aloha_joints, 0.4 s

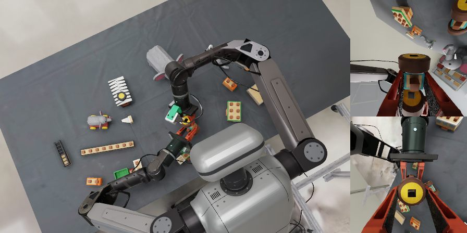R joints 43 169 -83 36 -85 -30, 308 -2 242, -58 13 -81, 76 44 -48, 51. L joints 3 135 -35 106 33 89, 282 -9 188, 37 -91 -18, 78 41 -48, 31. Camera 151 139 1281, 18 -10 -98, -49 -87 0
[0.061, 2.351, -0.619, 1.853, 0.585, 1.561, 0.32, 0.747, 2.949, -1.456, 0.637, -1.491, -0.527, 0.52]

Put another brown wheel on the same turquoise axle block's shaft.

[0.061, 2.351, -0.619, 1.853, 0.585, 1.561, 0.19, 0.736, 2.944, -1.453, 0.626, -1.490, -0.527, 0.39]
